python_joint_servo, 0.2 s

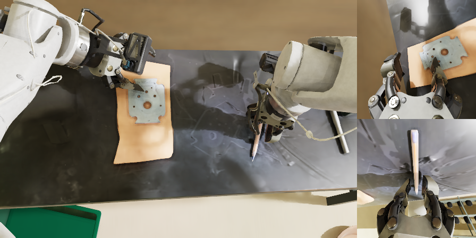R joints 35 -81 -54 -95 105 45 17, 367 -82 12, -10 3 -99, -30 -95 0, 26. L joints 14 -49 -3 -56 99 -50 55, 487 164 36, -4 -81 -58, -91 27 -32, 65. Camera 142 212 844, 28 -14 -95, -5 -99 13
right.servo_j([0.608, -1.406, -0.935, -1.653, 1.830, 0.780, 0.294])
right.gripper.move(0.026)
left.servo_j([0.244, -0.850, -0.047, -0.979, 1.723, -0.874, 0.953])
left.gripper.move(0.065)

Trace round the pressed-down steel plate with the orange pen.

right.servo_j([0.608, -1.409, -0.936, -1.650, 1.830, 0.780, 0.295])
left.servo_j([0.248, -0.850, -0.047, -0.977, 1.721, -0.870, 0.953])
